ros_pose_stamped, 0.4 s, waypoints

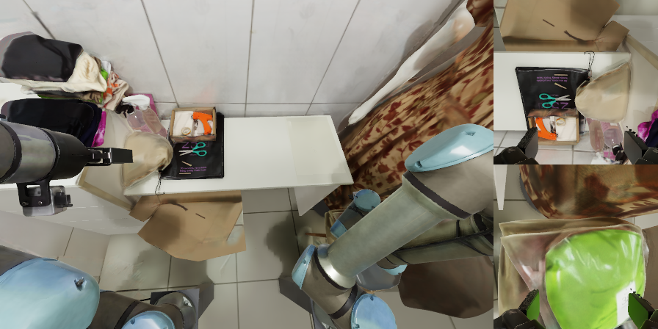R 288 -517 -87, -6 -44 -90, -8 -89 44, 88. L 374 329 411, 46 0 -89, 0 100 0, 87. Camera 144 48 798, 46 -6 -89, -6 -100 3
right_pose: {position: {x: 0.2880, y: -0.5169, z: -0.0867}, orientation: {x: 0.973, y: -0.047, z: -0.020, w: 0.225}}
right_gripper: {position: 0.0876}
left_pose: {position: {x: 0.3742, y: 0.3289, z: 0.4114}, orientation: {x: -0.001, y: 0.971, z: 0.002, w: 0.237}}
left_gripper: {position: 0.0869}

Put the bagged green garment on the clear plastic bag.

right_pose: {position: {x: 0.2709, y: -0.5137, z: -0.1278}, orientation: {x: 0.968, y: -0.087, z: -0.018, w: 0.233}}
left_gripper: {position: 0.0876}
